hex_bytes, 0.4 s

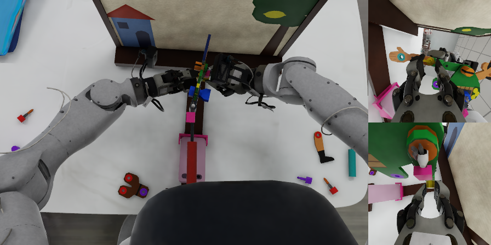R 70 905 280, -82 54 19, 23 -1 97, 19. L 26 908 287, 94 16 31, 11 -98 17, 23. Camera 1072, 0 99 17, 100 0 0

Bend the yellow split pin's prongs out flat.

7F880D7EE7F37F2803BBA83C80077C8027F57FCCD2
